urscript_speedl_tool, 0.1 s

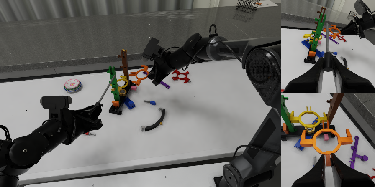R 24 443 554, -52 76 39, 40 -19 90, 7. L -148 409 360, 41 29 86, 89 -32 -32, 15. Camera 582, -3 70 72, 100 4 0

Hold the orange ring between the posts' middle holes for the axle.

speedl(in_tool([0.048, -0.023, 0.009, 0.31, 0.21, 0.02]), a=5) # right
rq_move(255) # right
speedl(in_tool([-0.058, -0.058, -0.013, 0.21, -0.10, 0.25]), a=5) # left
rq_move(255) # left
